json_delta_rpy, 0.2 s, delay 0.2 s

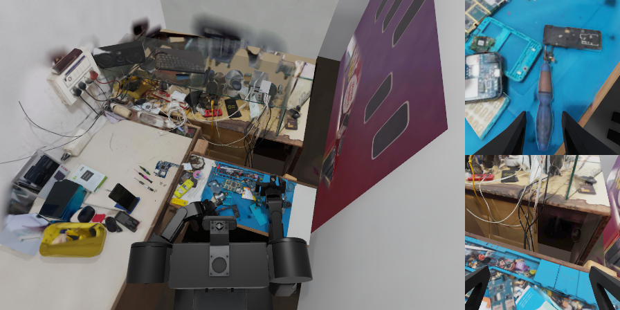R 435 -235 140, 92 0 -40, 0 -100 1, 99. L 309 32 14, 22 -55 -81, -93 -37 0, 36. Camera -86 -17 1314, 49 -3 -87, -2 -100 2

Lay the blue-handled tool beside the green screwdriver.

{"left": {"position": {"x": 1.6, "y": 1.2, "z": 0.6}, "rotation": {"roll": 0.2, "pitch": -0.3, "yaw": 0.0}, "grip": 0.34}}
